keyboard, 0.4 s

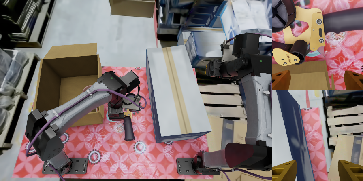R 353 578 370, 6 87 48, 99 0 -12, 47. L -68 711 239, -3 100 -2, 3 -2 -100, 62. Camera 850, 2 90 43, 100 -2 0

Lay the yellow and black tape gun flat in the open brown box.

R> x1 L> f12 s1 x1
